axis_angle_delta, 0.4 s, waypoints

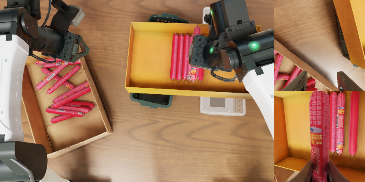R 377 -88 229, 28 34 -90, -8 -92 -38, 16. L 402 211 222, 18 -39 -90, -40 -87 30, 36. Camera 144 -3 875, 21 9 -97, 2 -100 -9

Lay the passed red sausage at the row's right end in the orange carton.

right position: 0.0 -9.0 -1.4; rotation: -0.98 -0.19 0.03 17.2; gripper: 0.9
left position: -0.9 9.7 -4.4; rotation: 0.86 -0.15 -0.49 25.9; gripper: 3.6
